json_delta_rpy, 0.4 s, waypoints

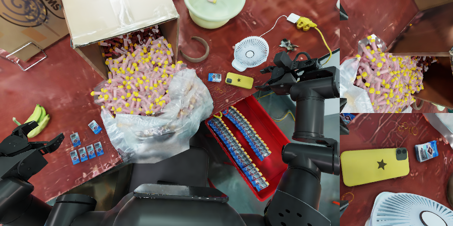R 530 -450 62, 21 47 -86, 92 -40 0, 89. L 254 433 238, 75 -33 -57, -37 -93 4, 105. Camera 203 6 752, 20 0 -98, 2 -100 0

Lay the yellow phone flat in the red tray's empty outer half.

{"right": {"position": {"x": 12.5, "y": 38.7, "z": -49.3}, "rotation": {"roll": 0.0, "pitch": 0.0, "yaw": -0.5}, "grip": 0.80}}
